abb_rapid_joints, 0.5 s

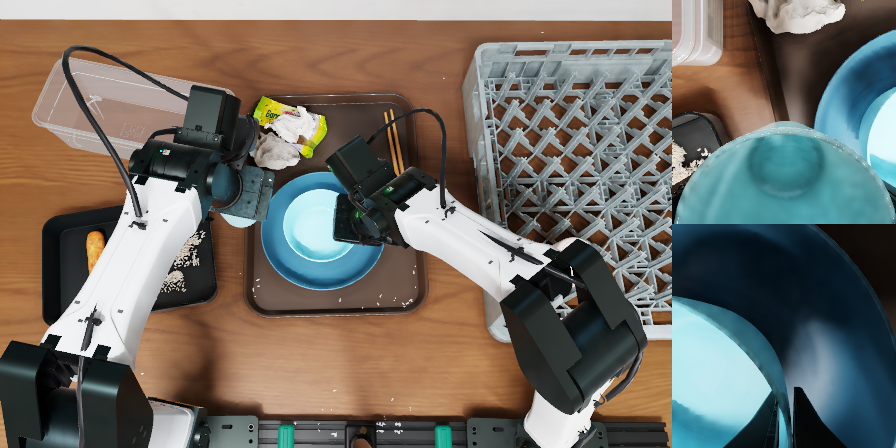R joints 39 110 73 -36 -2 43, 320 10 62, 19 22 -96, -4 -97 -23, 6. L joints -12 90 71 -53 1 -1, 341 184 159, 32 -5 -95, -19 -98 -1, 73. Camera 28 34 907, 33 1 -94, 1 -100 -1
T_ROB_R: MoveAbsJ [39.2,109.9,73.1,-36.1,-2.1,42.6], vmax, fine, tool0;
T_ROB_R: g_MoveTo 6.1;
T_ROB_L: MoveAbsJ [-12.5,89.7,70.6,-52.6,0.7,-0.8], vmax, fine, tool0;
T_ROB_L: g_MoveTo 73.1;

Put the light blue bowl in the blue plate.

T_ROB_R: MoveAbsJ [39.2,111.8,72.5,-36.3,-1.5,42.4], vmax, fine, tool0;
T_ROB_R: g_MoveTo 0.0;
T_ROB_L: g_MoveTo 32.6;
